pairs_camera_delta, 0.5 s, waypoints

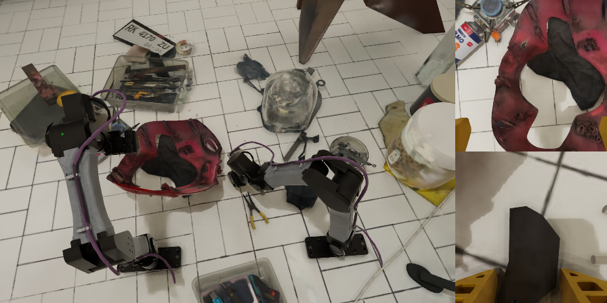R 43 83 1072, -26 -3 96, 87 -44 22, 43. L -327 -20 797, -3 4 100, 100 -9 3, 93. Camera 984, -2 -50 -87

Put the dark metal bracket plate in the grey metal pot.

R: position x=+44 y=-37 z=-101 rotation rx=-6.9 ry=+2.2 rz=-4.9 grip=-6 | L: position x=+0 y=+0 z=+0
